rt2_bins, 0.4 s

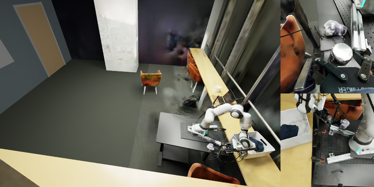R 246 -229 58, -73 7 -68, 9 100 1, 88. Camera -586 -1396 1734, -21 75 -63, 96 27 0

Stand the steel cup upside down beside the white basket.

0 128 128 128 128 128 128 0
